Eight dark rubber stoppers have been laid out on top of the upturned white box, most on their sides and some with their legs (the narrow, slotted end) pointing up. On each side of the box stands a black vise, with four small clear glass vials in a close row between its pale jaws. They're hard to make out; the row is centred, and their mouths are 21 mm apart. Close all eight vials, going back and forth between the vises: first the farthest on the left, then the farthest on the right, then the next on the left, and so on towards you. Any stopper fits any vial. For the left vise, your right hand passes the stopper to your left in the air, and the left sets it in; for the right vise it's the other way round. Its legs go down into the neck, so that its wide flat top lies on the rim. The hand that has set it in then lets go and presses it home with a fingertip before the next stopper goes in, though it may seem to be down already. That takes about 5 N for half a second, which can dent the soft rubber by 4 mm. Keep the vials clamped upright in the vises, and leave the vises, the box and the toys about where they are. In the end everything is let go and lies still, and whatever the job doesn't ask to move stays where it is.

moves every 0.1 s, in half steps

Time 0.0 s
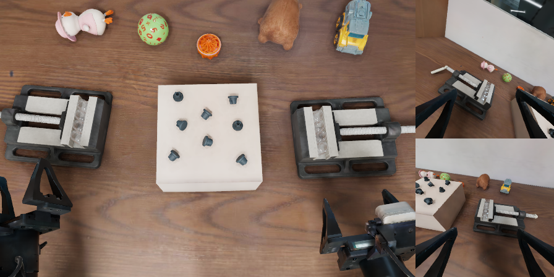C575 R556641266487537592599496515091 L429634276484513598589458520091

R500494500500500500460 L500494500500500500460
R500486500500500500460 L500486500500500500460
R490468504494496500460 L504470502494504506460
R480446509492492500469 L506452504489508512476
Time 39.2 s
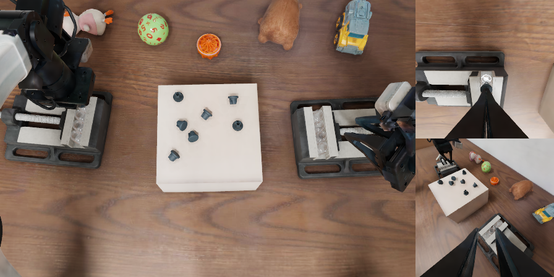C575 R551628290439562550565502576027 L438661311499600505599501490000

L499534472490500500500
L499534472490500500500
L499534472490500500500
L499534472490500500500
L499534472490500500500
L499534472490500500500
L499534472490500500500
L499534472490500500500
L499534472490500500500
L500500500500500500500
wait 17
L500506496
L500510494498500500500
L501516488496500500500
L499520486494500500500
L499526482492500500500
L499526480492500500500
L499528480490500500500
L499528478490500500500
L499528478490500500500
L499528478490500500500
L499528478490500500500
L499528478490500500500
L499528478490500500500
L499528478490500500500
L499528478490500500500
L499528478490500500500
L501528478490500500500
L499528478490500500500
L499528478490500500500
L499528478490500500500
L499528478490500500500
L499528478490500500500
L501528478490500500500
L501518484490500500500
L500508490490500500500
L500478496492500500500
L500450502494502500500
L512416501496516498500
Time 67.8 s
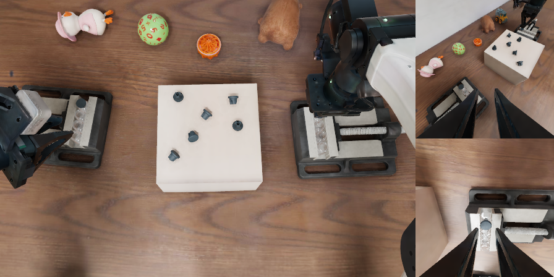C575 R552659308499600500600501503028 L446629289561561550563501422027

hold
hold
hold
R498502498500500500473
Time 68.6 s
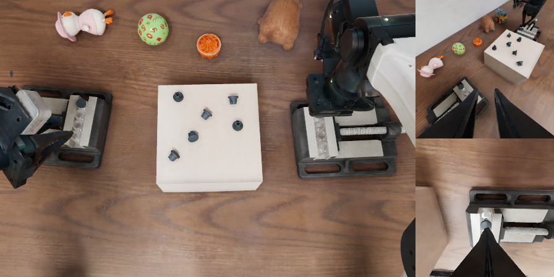C575 R552659308499600500600501503000 L446629289561561550563501422027

R497522488
R497526484
R497528480
R497528478
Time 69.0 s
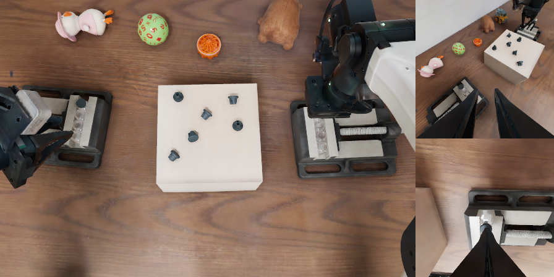C575 R552662308499600500600501503000 L446629289561561550563501422027

R497524480
R497524476
R497528474
R497528474
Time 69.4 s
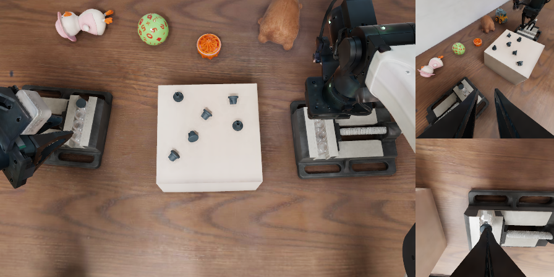C575 R552662308499600502600501503000 L446629289561561550563501422027

R497528476492498500500
R497528476492498500500
R497528476492498500500
R497528476492500500500
R497528476492500500500
R497528476492498500500
R497528476492498500500
R497528476492498500500
R497528476492500500500
R497528476492500500500
R497528476492500500500
R497528476492498500500
R497518480492498500500
R495510484492498500500
R495480488492500500500
R494450496
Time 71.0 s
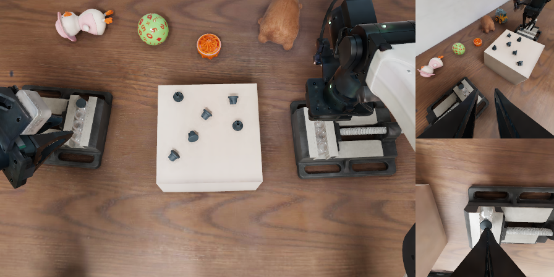C575 R552660306499600498600501503000 L446629289561561550563501422027

R476420505504498498500
R457402514514498497500
R424412507522500495521
R394416507532500493521
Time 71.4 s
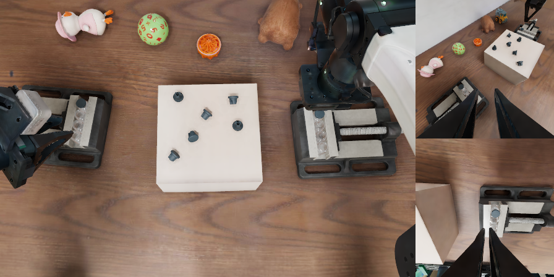C575 R544650307499600500600501504014 L446629289561561550563501422027

R370434500540502496514
R362444502546506496500
R372464494542510500500
R391484485534514501500
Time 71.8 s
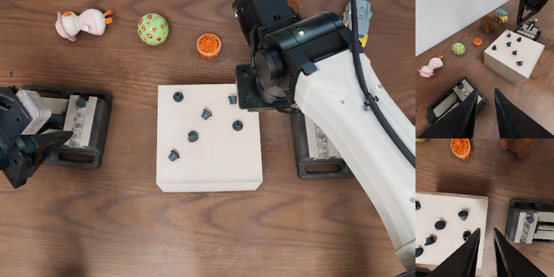C575 R519643308497598522600501507022 L446629289561561550563501422027

R427500487526514501500
R450502488522514501500
R480502491514510501500
R496498492510508498500
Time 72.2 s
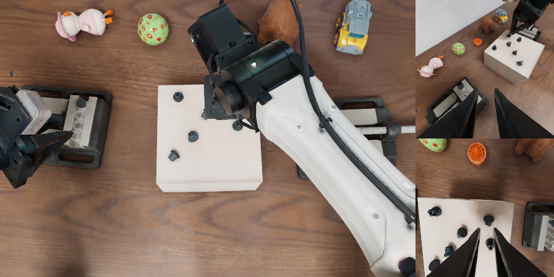C575 R509646308496596529600503503022 L446629289561561550563501422027

R506492492508506496500
R506490492508504496500
R504490492508502496500
R504490490508500496500
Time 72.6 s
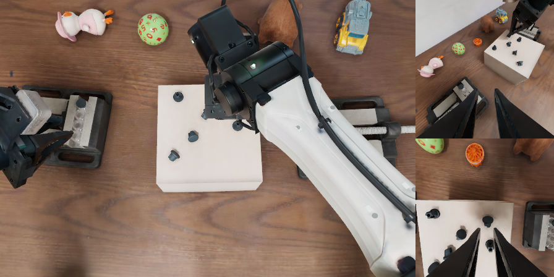C575 R510646308497595530600503501022 L446629289561561550563501422027

R504488490508500496500
R504486490506500496500
R502484494506500498500
R502488496
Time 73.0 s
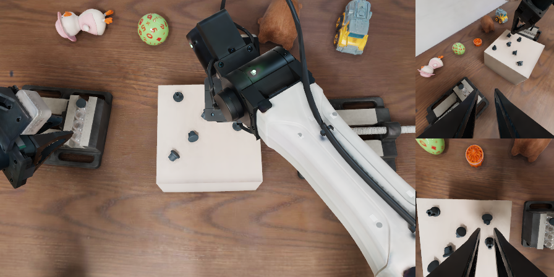C575 R510645307498595532600502501022 L446629289561561550563501422027

R502496496
hold
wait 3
R500504502
R500506502
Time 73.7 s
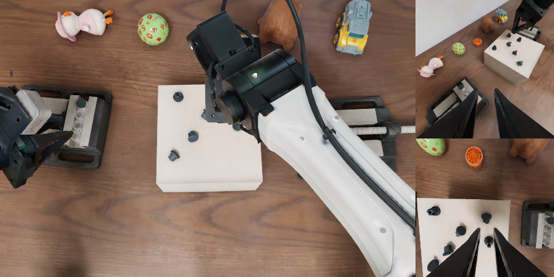C575 R510645307498594533600502501022 L446629289561561550563501422027

R500516504
R502526506
R502534506
R504540506
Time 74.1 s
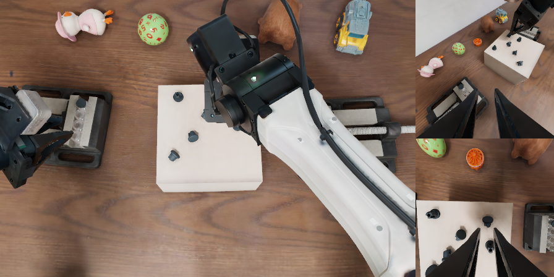C575 R510646308497594535600503501022 L446629289561561550563501422027

R506538504
R506536502
R506532502494500498500
R506530502494500498500
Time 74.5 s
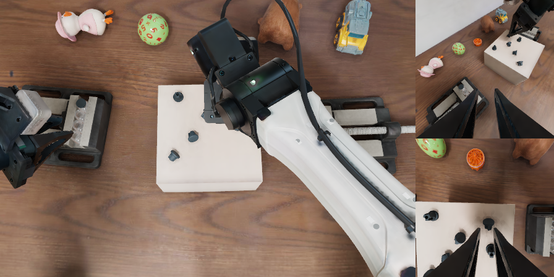C575 R509648308496593536600503501022 L446629289561561550563501422027

R506528500494500498500
R506526500494500498500
R506524500494500498500
R504522500494500498500
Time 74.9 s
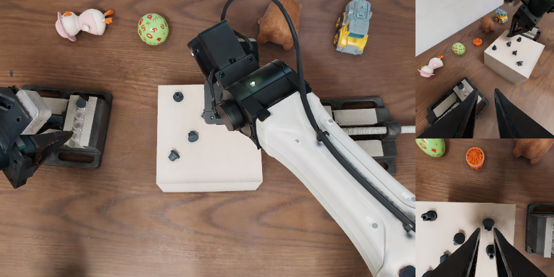C575 R509649308497593536600503501022 L446629289561561550563501422027

R504522500494500498500
R504518500494500498500
R502512500
R502504502
